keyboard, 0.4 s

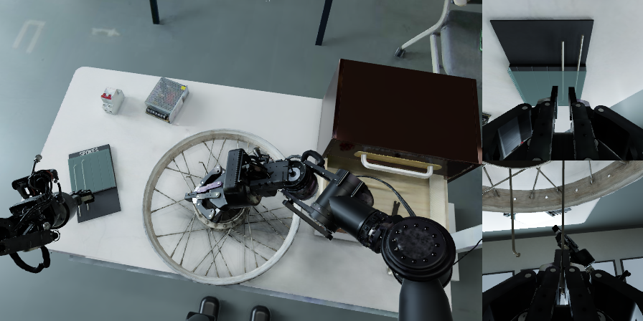R -113 747 206, -83 56 3, -11 -11 -99, 2. L -436 873 248, -14 86 49, -96 1 -28, 16. Camera 950, 0 93 37, 100 0 0

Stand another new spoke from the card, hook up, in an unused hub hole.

R> d3 f8 s7 i3 j1 x2
